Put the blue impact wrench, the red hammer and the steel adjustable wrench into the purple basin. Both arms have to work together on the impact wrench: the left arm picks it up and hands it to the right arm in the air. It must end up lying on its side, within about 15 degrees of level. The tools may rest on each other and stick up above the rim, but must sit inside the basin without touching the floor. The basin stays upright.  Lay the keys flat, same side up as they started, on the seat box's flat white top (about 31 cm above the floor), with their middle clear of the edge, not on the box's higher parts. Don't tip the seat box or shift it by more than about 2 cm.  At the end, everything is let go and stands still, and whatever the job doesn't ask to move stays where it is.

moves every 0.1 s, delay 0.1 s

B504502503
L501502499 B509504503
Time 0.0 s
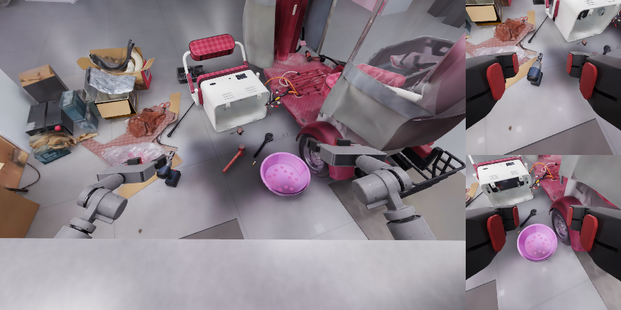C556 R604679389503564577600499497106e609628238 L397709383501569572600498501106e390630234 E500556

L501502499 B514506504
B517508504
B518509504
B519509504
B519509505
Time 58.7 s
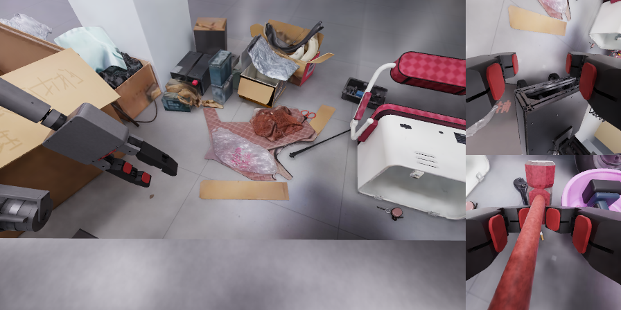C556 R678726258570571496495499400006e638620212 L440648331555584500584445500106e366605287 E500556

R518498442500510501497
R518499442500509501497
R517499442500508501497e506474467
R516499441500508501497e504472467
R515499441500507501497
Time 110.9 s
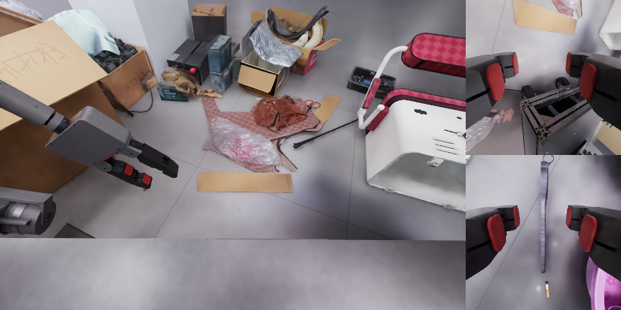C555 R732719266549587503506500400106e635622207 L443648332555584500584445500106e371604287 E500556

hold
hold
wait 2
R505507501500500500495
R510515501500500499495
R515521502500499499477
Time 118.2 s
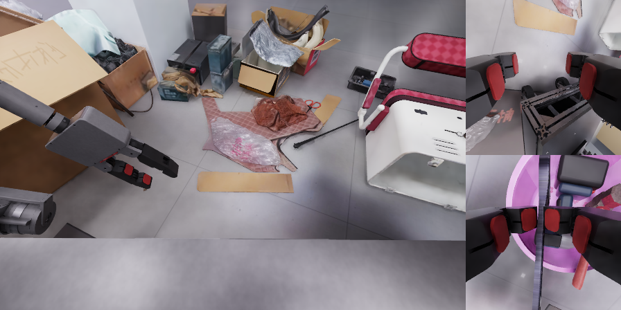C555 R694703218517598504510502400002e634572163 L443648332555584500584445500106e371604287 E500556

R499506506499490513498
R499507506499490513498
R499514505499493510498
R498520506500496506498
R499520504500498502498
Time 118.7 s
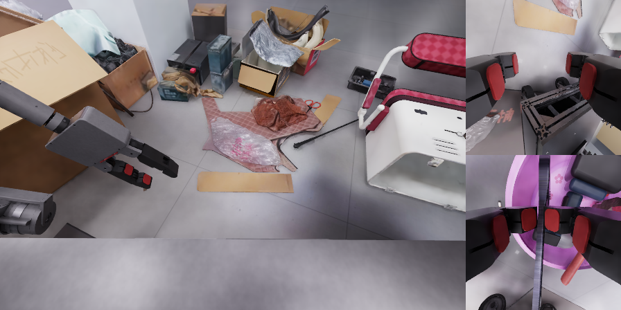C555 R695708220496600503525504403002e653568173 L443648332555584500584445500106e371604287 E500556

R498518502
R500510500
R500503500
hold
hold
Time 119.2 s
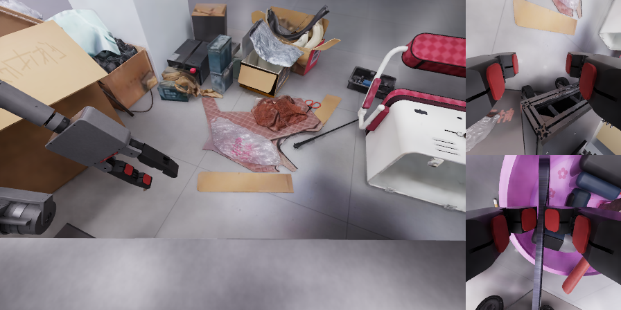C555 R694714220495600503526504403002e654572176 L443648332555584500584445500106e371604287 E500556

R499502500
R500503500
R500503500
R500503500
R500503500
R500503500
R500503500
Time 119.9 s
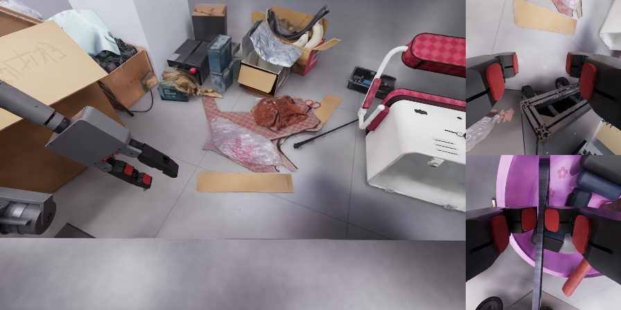C555 R694716220495600503525504403002e654573176 L443648332555584500584445500106e371604287 E500556

R500504500
R500503500
R500503500
R500503500
R499503500
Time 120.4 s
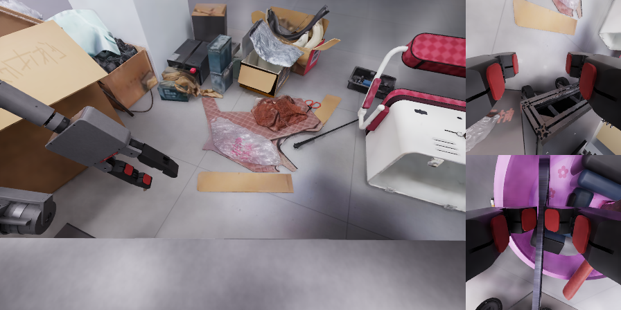C555 R694717220495600503525504403002e654574176 L443648332555584500584445500106e371604287 E500556

R499503500
R500504500
R500503500
R500503500
R500503500
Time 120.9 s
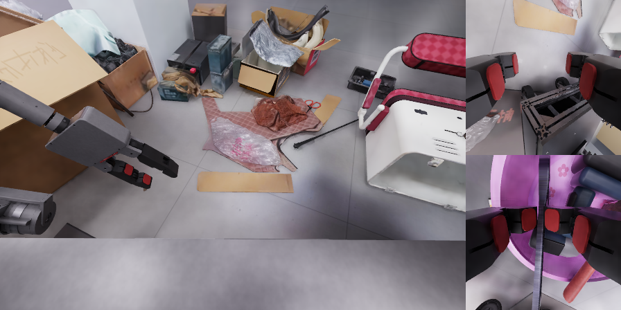C555 R693719220494600503525504403002e654575177 L443648332555584500584445500106e371604287 E500556

R500503500
R501503501e504498503
R501504501e504498503
R500500500
R500500500
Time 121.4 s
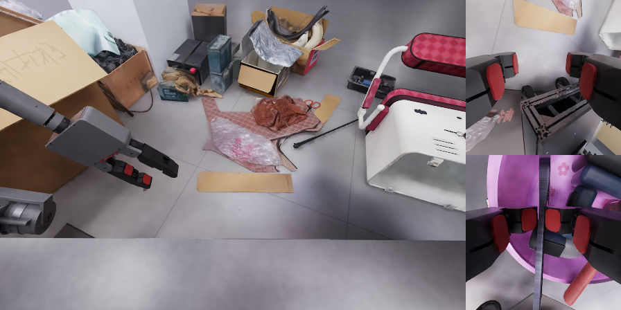C555 R693721220494600503525504403002e655575177 L443648332555584500584445500106e371604287 E500556

hold
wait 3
R500499500500500500518
R500498500500500500518
R500496500500500500527
R500494500500500500505
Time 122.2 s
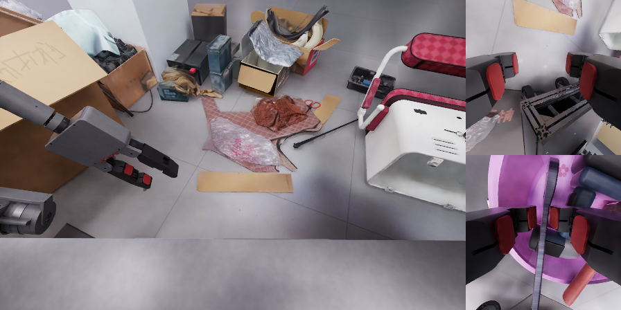C555 R694720220495600503525504403027e655575177 L443648332555584500584445500106e371604287 E500556

R499491501500500500514
R499488500500501500531
R500483499
R500478499500500501514
R499466499500500501540
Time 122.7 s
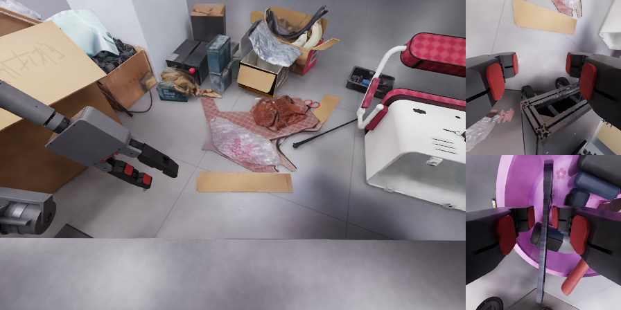C555 R694714221495600503525504403045e655570175 L443648332555584500584445500106e371604287 E500556

R499456500500500500540
R499451498499500500536
R499450498499501500522
R499461498500501500507
R499473498
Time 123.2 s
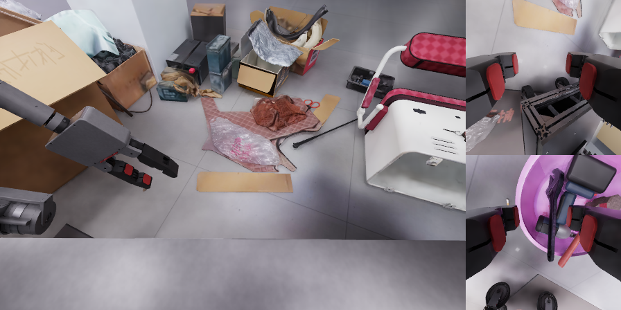C555 R695691221495600504526505403106e654557172 L443648332555584500584445500106e371604287 E500556

R499487498
R499496499
hold
hold
hold
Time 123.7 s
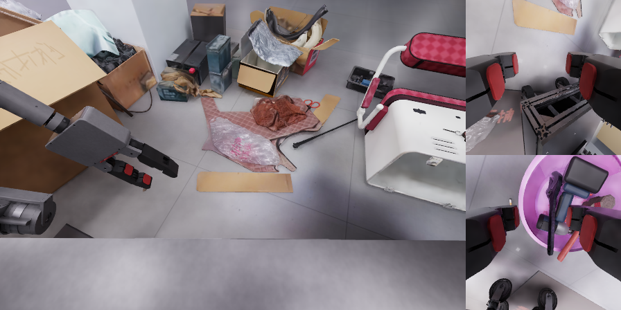C555 R695686221495600504525505403106e653553171 L443648332555584500584445500106e371604287 E500556

hold
hold
hold
hold
hold
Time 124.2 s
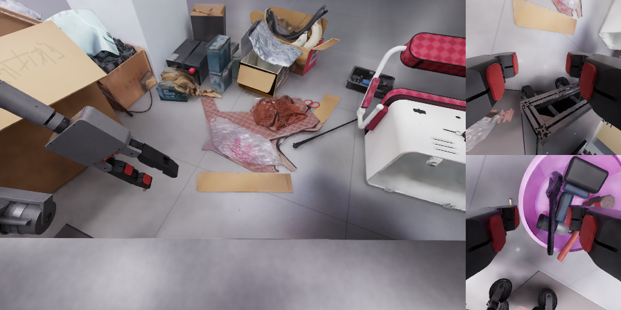C555 R695686221495600504525505403106e653553171 L443648332555584500584445500106e371604287 E500556

hold
hold
hold
hold
hold
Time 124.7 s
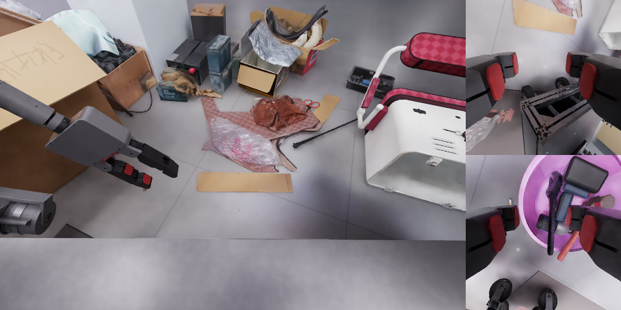C555 R695686221495600504525505403106e653553171 L443648332555584500584445500106e371604287 E500556

done
